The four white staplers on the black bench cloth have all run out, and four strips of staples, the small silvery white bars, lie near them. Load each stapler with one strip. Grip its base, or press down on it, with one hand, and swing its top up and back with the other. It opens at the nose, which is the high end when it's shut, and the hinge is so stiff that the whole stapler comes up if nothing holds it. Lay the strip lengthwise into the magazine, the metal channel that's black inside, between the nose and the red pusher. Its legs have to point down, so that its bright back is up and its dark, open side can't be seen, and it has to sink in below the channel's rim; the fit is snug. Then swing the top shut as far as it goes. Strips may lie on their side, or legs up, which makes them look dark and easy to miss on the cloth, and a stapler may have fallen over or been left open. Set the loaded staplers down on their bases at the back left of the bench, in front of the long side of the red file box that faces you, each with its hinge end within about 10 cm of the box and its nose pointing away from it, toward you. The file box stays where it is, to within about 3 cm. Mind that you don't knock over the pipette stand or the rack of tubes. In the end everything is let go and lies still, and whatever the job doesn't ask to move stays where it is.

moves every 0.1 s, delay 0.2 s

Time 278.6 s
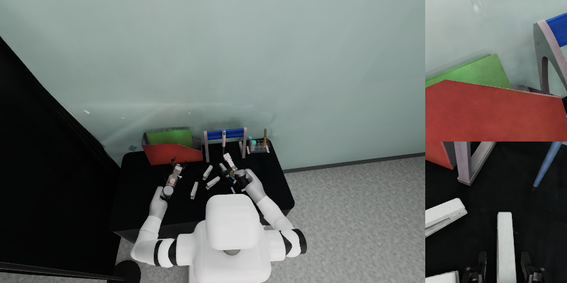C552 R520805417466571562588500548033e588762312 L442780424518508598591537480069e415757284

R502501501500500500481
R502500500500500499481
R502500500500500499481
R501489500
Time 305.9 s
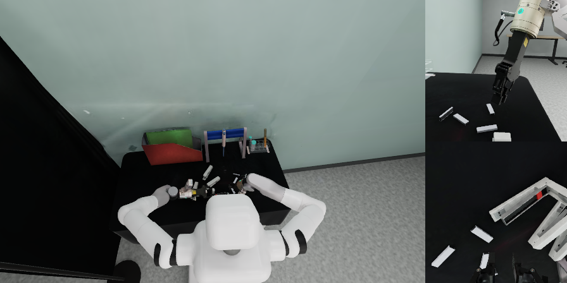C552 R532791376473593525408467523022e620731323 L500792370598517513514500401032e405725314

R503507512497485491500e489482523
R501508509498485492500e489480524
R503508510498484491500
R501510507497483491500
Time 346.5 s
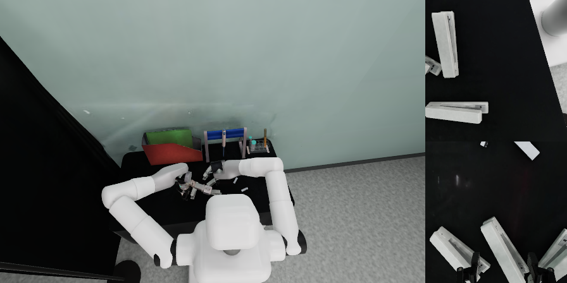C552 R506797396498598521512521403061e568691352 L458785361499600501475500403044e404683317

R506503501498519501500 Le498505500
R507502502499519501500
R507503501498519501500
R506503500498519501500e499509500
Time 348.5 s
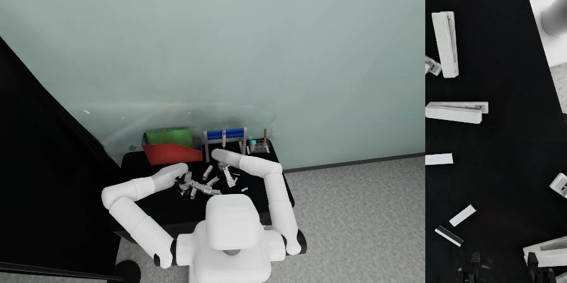C552 R521798401510599504405511472061e568698352 L458785361499600501475500403044e403684317

R511503502499519500500
R509503501499519501500
R508503502500519501500
R509502502500519501500
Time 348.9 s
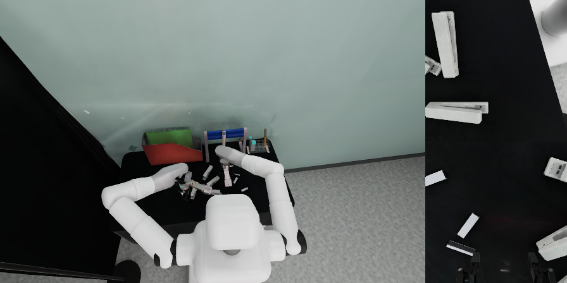C552 R524799402509600500400509499061e570699352 L458785361499600501475500403044e403684317

R508502501500519501500
R509502501500519501500
R508503501500519501500
R508503501500519501500 L509503504
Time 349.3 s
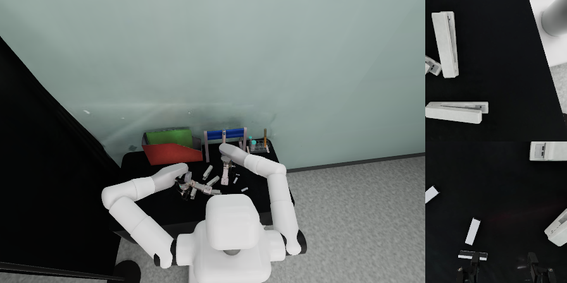C552 R528799404507600499404507527061e573700352 L458785361499600501475500403044e404684318

R508503501500519501500 L519506507500499500500
R508502501500517501500 L529508511
R506502500500515501500e501495500 L533510512499499500500
R505502499500512500500e499493500 L530509511
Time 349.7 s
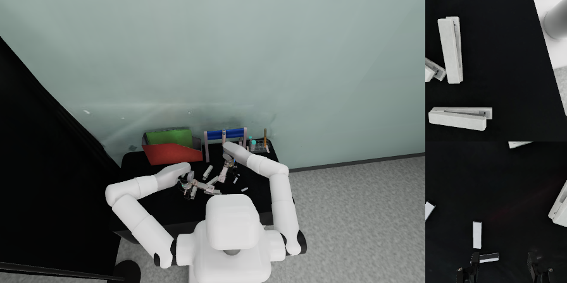C552 R531799405505600498415505552061e575701352 L464787364499600501476500403044e408685322

R508501502501510499500 L530510511500499500500
R505502501500511500500 L532510513
R506502501500512500500 L535511513500499500500
R506502500500513500500 L535511513
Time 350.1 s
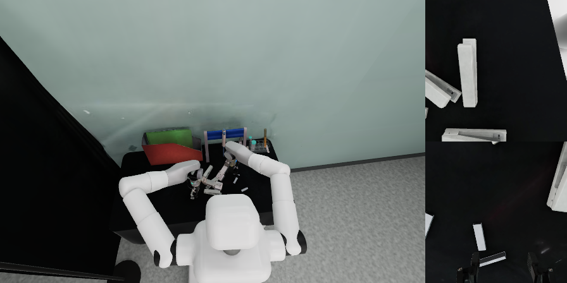C552 R533800406503600497425504566061e576700352 L476791369499600500478500402044e417689331

R506502500500514501500 L534510512500499499500e527517515
R505502499500512501500 L530509510e523516512
R503502499500506500500e498494500 L517506505
R502502499500508500500e498494500 L514505504500499500500
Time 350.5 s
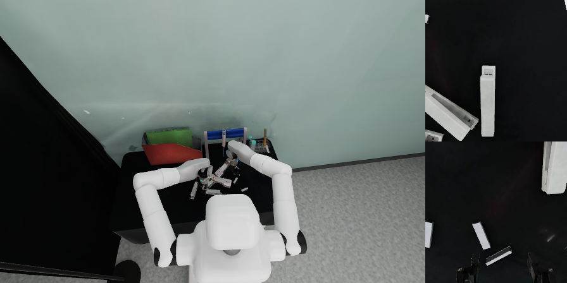C552 R535800407502600498439503579061e578700352 L489795374500600500480500402044e427694337

R506501502501510499500 L515504506
R506501501501511500500 L517504505
R504501499500507500500 L510503503
R504501500500510500500 L504501501
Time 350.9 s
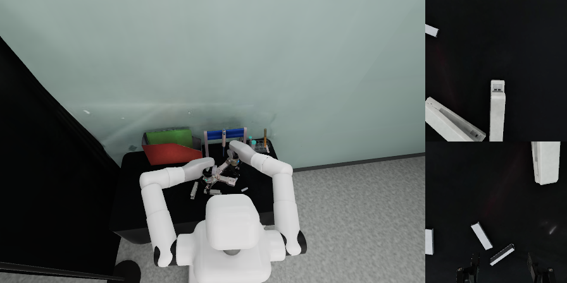C552 R536800407501600498450502587061e579699352 L494796376500600500481500402044e431696339

R505502501500516500500
R504502500500511500500
R504502500500510500500
R505502500501514501500
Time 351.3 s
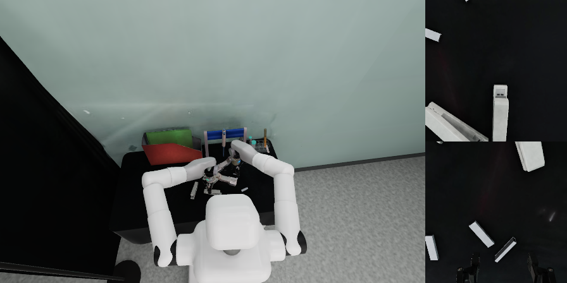C552 R538800408501600499465502594061e581699352 L494797376500600500481500402044e433697340

R505503500501511501500
R505503499500511500500
R505502500500515500500e502499500
R504502500500511500500
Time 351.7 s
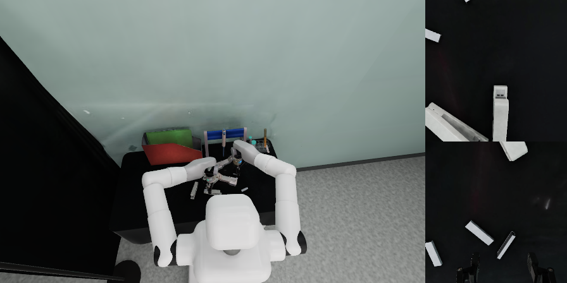C552 R540800409500600500482500598061e583699351 L495797376500600500481500402044e433697340

R505501500500504499500
R502501499
R501501499
hold
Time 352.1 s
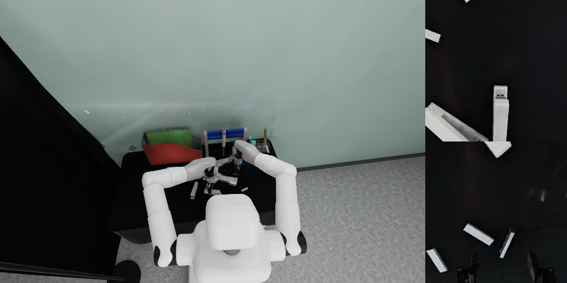C552 R541801409500600500492500600061e583699351 L495797376500600500481500402044e434697340

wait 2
L508504498
L515508496
L520515493
L519518493
L514514494
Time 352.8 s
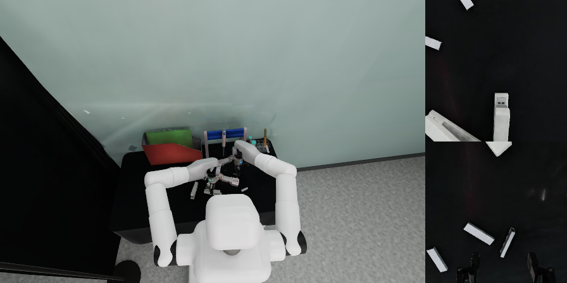C552 R541801409500600500492500600061e583699351 L500799376500600501481501402044e437699341

L506513497
L501514500
L499511499
L499505498499499500460
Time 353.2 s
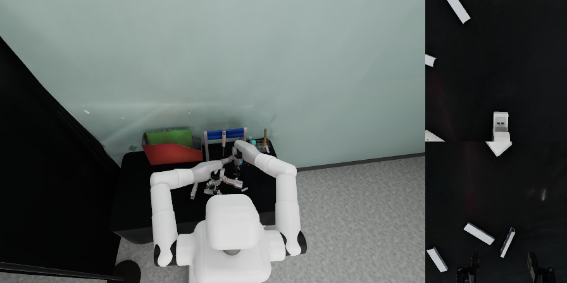C552 R541801409500600500492500600061e583699351 L503804375500600500481500402044e440703342

L500502500500500500460
L500501500500500500468
L500501499500500500481
L499501499500500500481
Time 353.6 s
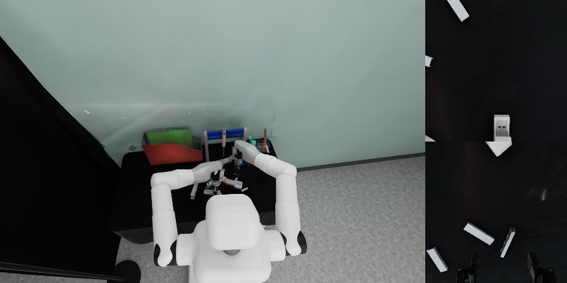C552 R541801409500600500492500600061e583699351 L503805375500600500481500402020e440704342

L499501499500500500481
L499490499
L499479500
L500482503
L500491504
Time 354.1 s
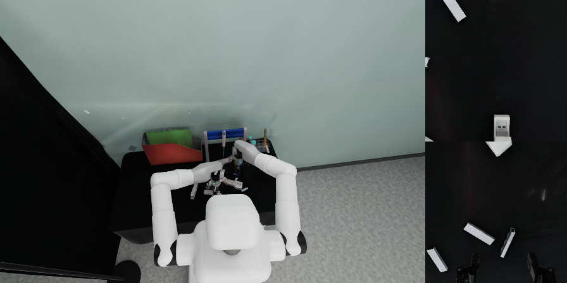C552 R541801409500600500492500600061e583699351 L503802374500600499481499402020e440703342

hold
hold
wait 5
R500500500501507501500 L499489500500503500490
R500501500502515502500 L497479501500506500490
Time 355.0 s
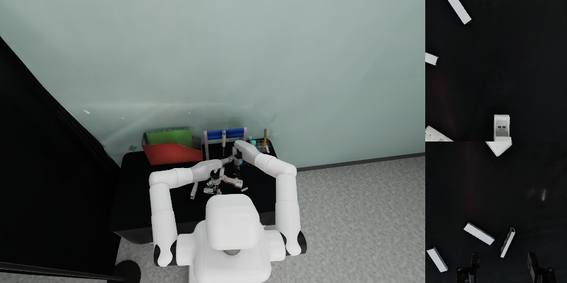C552 R541801409500600500492500600061e583699351 L503800375500600500481500402020e439699342

R501501500502517502500 L488472506501509500490
R500501499502515502500 L479471508501511500490
R499501499501512502500 L479476509501509501490
R499501499501511502500 L474484510501509501490
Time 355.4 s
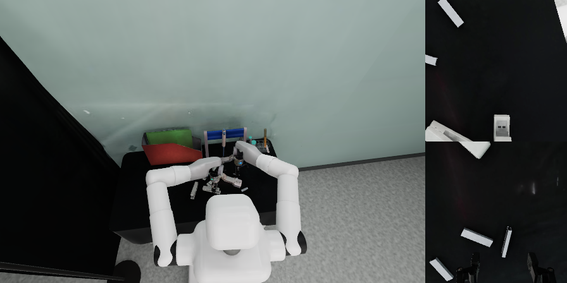C552 R541801409499600504513496599061e586701351 L499791375501600499469499405020e436694341

R500501500501512502500 L469489509500511500490
R500501499501512502500 L463491511500511500490
R500501500501512502500 L463494512501510500490
R499501499501512502500 L463497511501510500490
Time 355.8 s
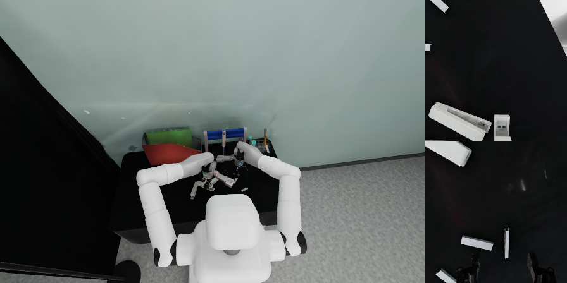C552 R541801409497600506530495595061e589703350 L488785378500600499455500411020e429687337

R500501500502512502500 L463499510500510500490e485489490
R499501499502512502500 L463500510500511500490e488489491
R499501499501513502500 L462499513501511501490
R499501499501513502500 L462499513501510501490
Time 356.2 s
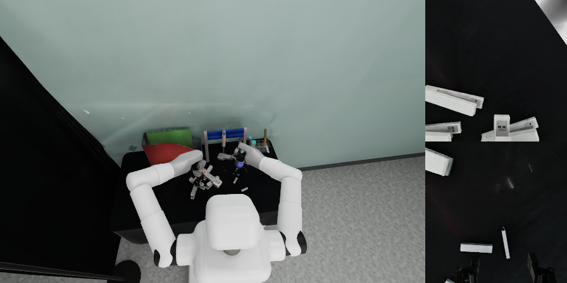C552 R541802409497600509546493588061e591707349 L473785381501600499441500419020e421684333

R499501500501512502500e505507497 L462500512500510500490
R499502499501512503500e505506497 L462500511500510500490
R502501500502512501500 L462500511500510501490
R501501499501507501500 L478500508500505500490
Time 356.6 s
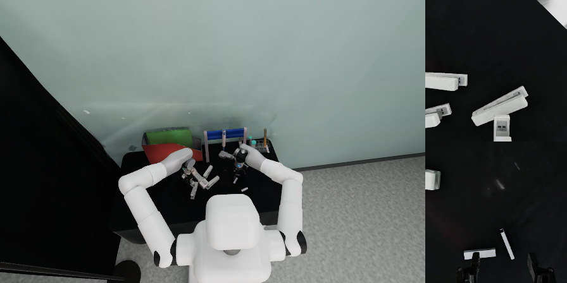C552 R541802409496599512561493579061e594711348 L458785385500600500428500430020e417683329

R498501499500507502500 L477500508501505500490
R500500501501511502500e503502498 L471500509500509500490
R502501501502513502500 L462500511500510500490
R502501501502513502500 L462500512501510500490
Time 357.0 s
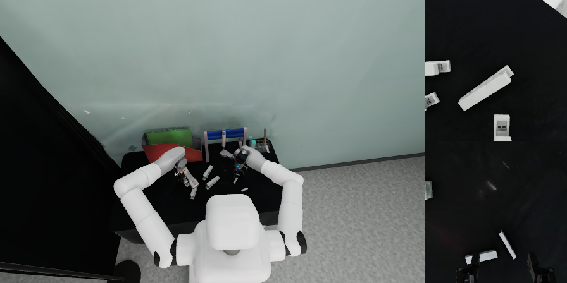C552 R541802409497599513572493570061e595714346 L448784388500600499420500439020e413683327

R500501499501512502500e503501498 L462501510500510500490e488511493
R499501500501512502500e502494501 L463501510500510500490e490513495
R503499503502507500500 L478502506500505500490
R503499502502507500500 L478503506500505500490
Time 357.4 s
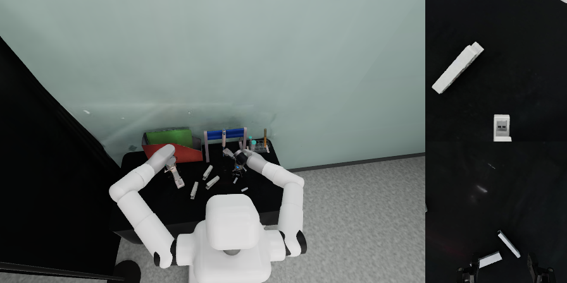C552 R540803408497599516583494555061e596716346 L433784392500600500411500453020e410686324

R502500501502511501500 L472503508500510500490
R501501501501513502500e501492501 L463504510500510500490
R501501501501513502500e501491502 L465509510500510500490
R504499503503512500500 L466515509500510500490
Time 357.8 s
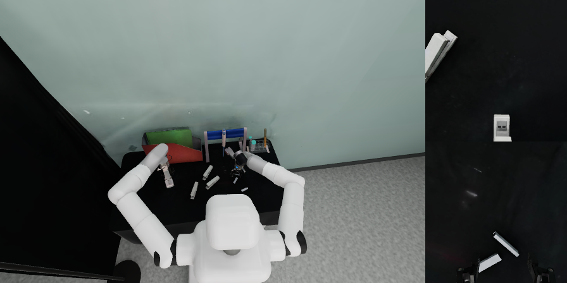C552 R540803408497598517590495543061e597715346 L422785394500600500406500465020e408689324

R501499501502512501500 L468518507499510500490
R502501500502513501500 L477526506499510500490
R501501501502514502500 L485533505499510500490
R500501500501512502500 L492531501499509500490
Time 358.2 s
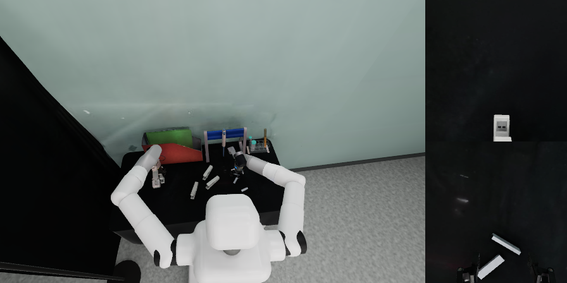C552 R541803409500598521596494526062e597714346 L409791398499600501402500480020e409696325

R501501501502514501500e502514495 L496526499499505500490
R501501501503517502500e502518494 L500525500500504499490
R498503498502518504500 L501520499
R500502499502519503500 L501513498e509501507
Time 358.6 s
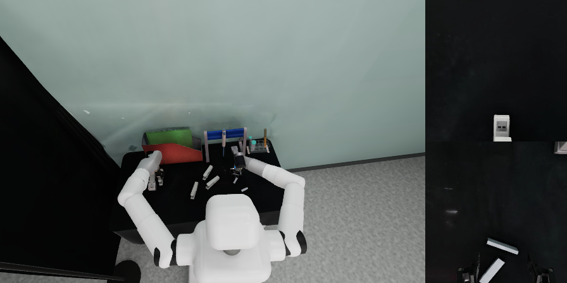C552 R541803409503597524600496505062e597717345 L406802398500600501401500490020e412702328

R500501500502519502500 L500506500499500501515e509496507
R499501500502518502500 L498501501499501502515
R498500500501510502500e498512496 L500500500500500501513
R499500500500503501500e500510496
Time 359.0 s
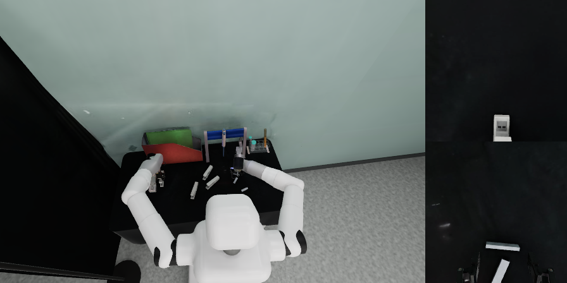C552 R542804409507596525598499478062e597721343 L406806398500600500400500490030e414703329

hold
hold
L499493500
L500487500
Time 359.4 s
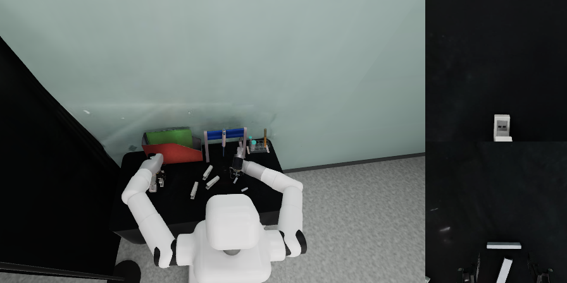C552 R541804409506597525597500476062e597723343 L407805398500600500400500490034e414703329

L500489501
L501490500
L501490499
L500489500
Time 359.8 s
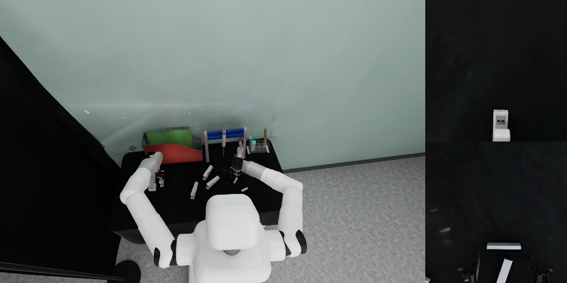C552 R541804409506597525597500476062e597724343 L406802398499600500401499490034e413701329

Re500507497 L500491500
Re500507497 L501492500
R498501498 L501492500
L501492500
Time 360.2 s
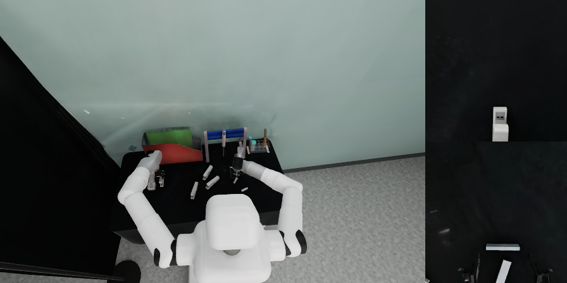C552 R542804409506597525597500476062e597725342 L406798398499600500401499490034e412698328

L500494500
L500497500
Le502496502
Le503496502
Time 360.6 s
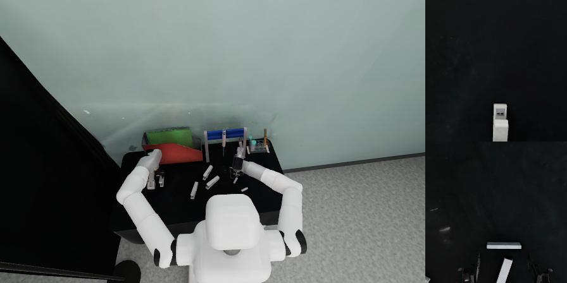C552 R541804409506597525597500476062e597725342 L406796398500600500401500490034e411697328

hold
L502500500
hold
hold
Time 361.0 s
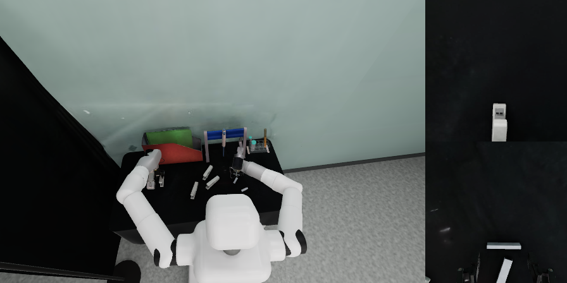C552 R541804409506597525597500476062e597725342 L406795398500600500401500490034e412696328

hold
hold
hold
R501510503 L508492499499502500511
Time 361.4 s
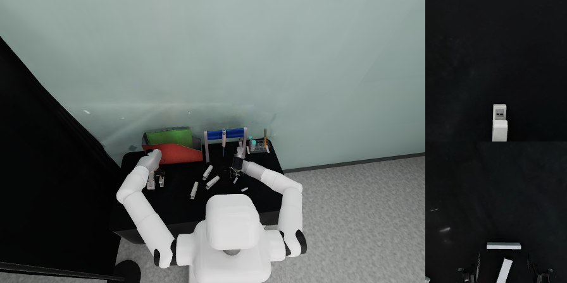C552 R541804409506597525597500476062e597726342 L406796398500600500401500490034e412696328

R503519505 L515485497499503500511
R504521503 L526485495499504500508
R503517502 L531490491499505500500
R501513502 L532494491499505500500
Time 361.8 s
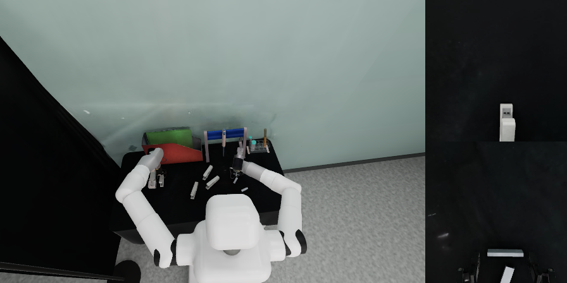C552 R542809411506597525597500476062e595727342 L413791397500600499400499493044e412693328

R501508501e497508497 L532496491499505500500
R501503499e499507497 L534498491499505500500
L536499490498505500500
L524499494499504500500
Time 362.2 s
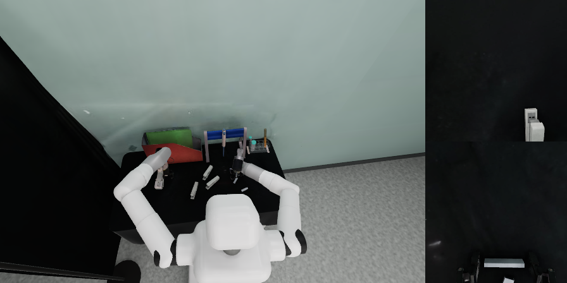C552 R542812411507597525597500476062e594729342 L426790394500600497400500500044e413689328

R501500501500500500483 L524499494499504500500e503501502
R501500501500500500483 L528500492499504501500e504502503
R500500501500500500488 L537501490499505500500
R500500500 L526501493499504500500
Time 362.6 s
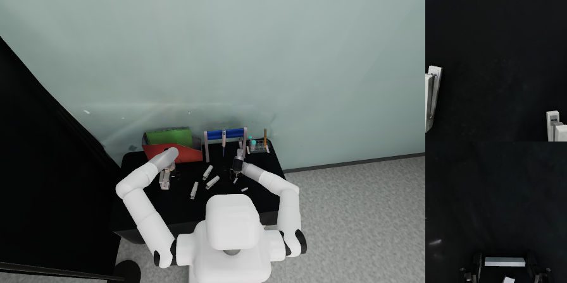C552 R542812411506597525597500476048e594730341 L437789391499600496400499505044e415687329

L525500494499504500500
L529501493499504500500
R500500500500500500506 L536501490498506500500
L524501494499504500500
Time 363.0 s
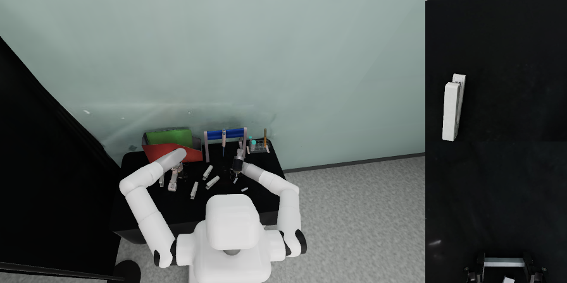C552 R542812411506597525597500476048e594730341 L449790389499600494401500511044e418687332

L522503495500503500500
L522505494499503501500
L524506493499504500500e510508506
L519506495499503500500e506509505
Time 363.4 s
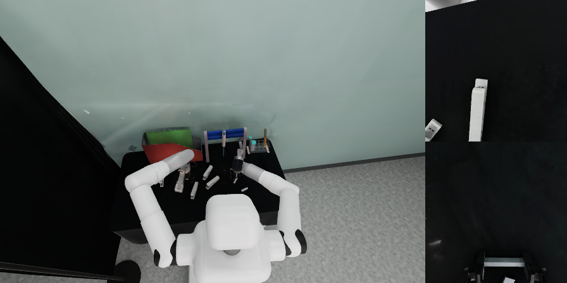C552 R542812411506597525597500476048e594730341 L460791387499600493401500516044e423687334

Re500505498 L515506495
R500498500e501504498 L510507497499502500500
R499497499 L506508498
R499495500 L504508498
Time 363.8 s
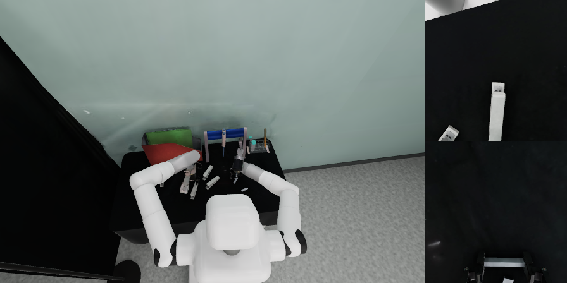C552 R542812411507597525597500476048e594730341 L466793385498600492402500519044e426689336

R500494501 L504507499500501500500
R501494502 L504507500
R501494501 L505507499499501500500
R501495501 L504506499
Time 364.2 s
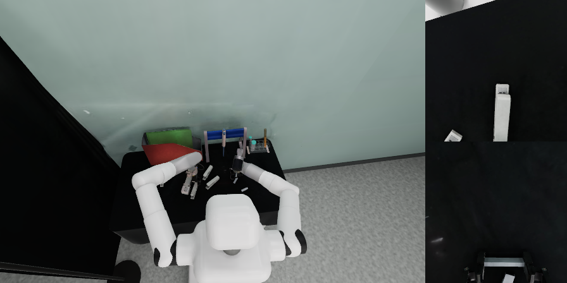C552 R542811411506597525597500476048e594730341 L468796385498600492402500521044e427690337

R501496502 L502504499
R501497502 L500502500
R502498501
R502499501
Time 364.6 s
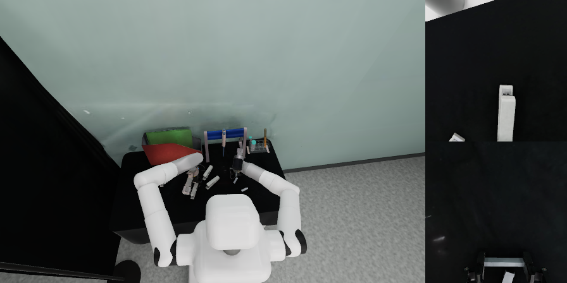C552 R542810411506597525597500476048e594730341 L469797384498600491402500521044e428691338

R501499501
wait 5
R500499500507500498500 L496503493
R500498500514500496500 L493506485
R499502495517499495500 L489512479
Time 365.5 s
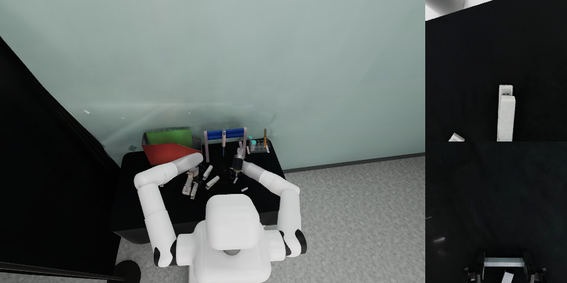C552 R542808413508595530597500475048e595730340 L469798384498600491402500521044e427692337

R499504494516499495500 L488514479
R498505494509499497500 L492511484
R498504496510500497500e504499499 L496511492
R500502499516500496500e503501498 L498513497
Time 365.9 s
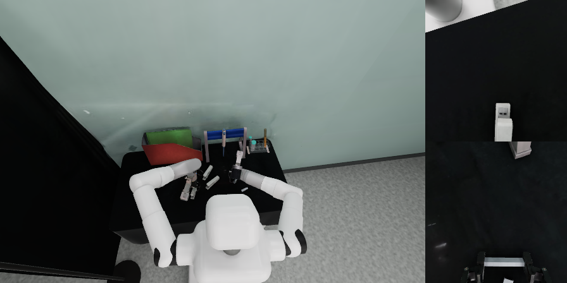C552 R542809412512586549597500476048e599733337 L465802377498600491402500521044e423693335

R499504496518498494500 L498510498500500500460
R499506495518499494500 L499504499500500500460
R499507493517500494500 L500500500500500500467
R497507493517499495500 L500500500500500500481
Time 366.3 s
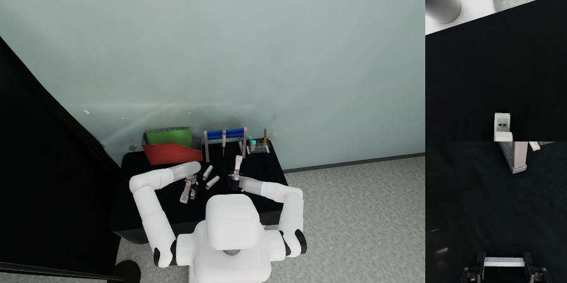C552 R543808413518569570597500475048e599735336 L465806376498600491402500522020e423694335

R497507495517499495500 L500500500500500500481
R499507495517500494500 L500500500500500500481
R498507495511500496500 L500495500e496501498
R498508496505499498500 L500492500e495499497
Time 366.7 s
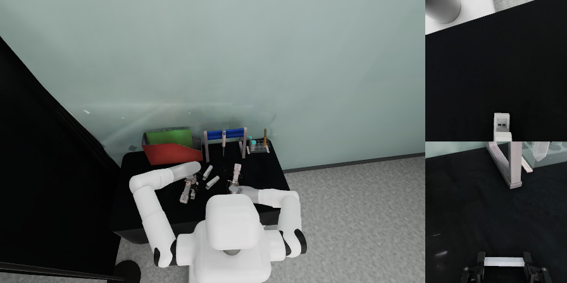C552 R543808413522546586597501475048e596740334 L465806376498600491402500522020e422694335

R500504499503500499500 L500491500
R499504498503500499500 L499491500
R498504498 L499491501
R499505498502499499500e498510492 L499491501
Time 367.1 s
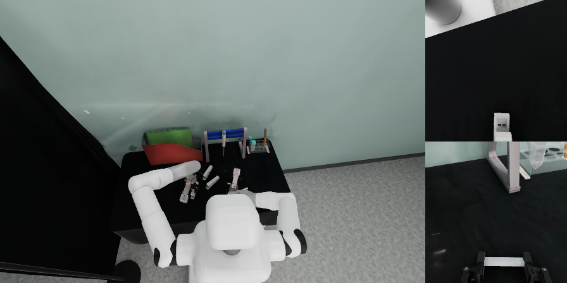C552 R543810412523540589597501475048e593743333 L465803375498600491402500522020e422694335

R499503499503500499500e498511491 L499492501
R500504498501501500514 L499494501
R499502499500500500514 L499497501
R499501499500500500511
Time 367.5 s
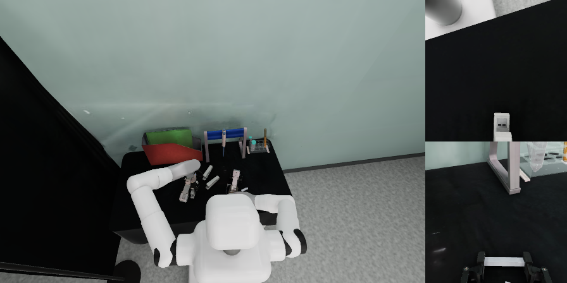C552 R542811412523537590597500475051e592746331 L465800376498600491402500522020e421692334

hold
hold
hold
hold
